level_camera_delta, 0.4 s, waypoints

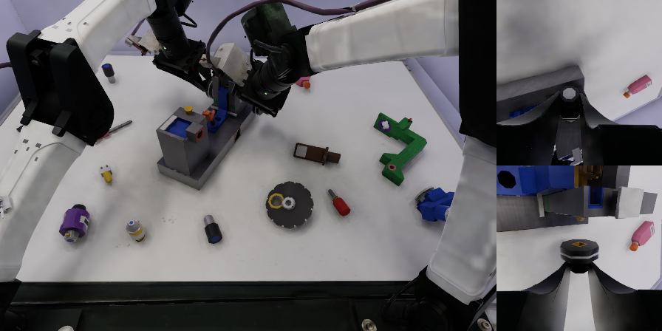R 51 400 518, -24 76 61, 38 -50 78, 24. L -98 401 598, 15 94 29, 43 -33 84, 24. Camera 483, 2 76 65, 100 -3 0

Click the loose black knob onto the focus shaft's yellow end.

R500500500500500500476 L498498498500500501515
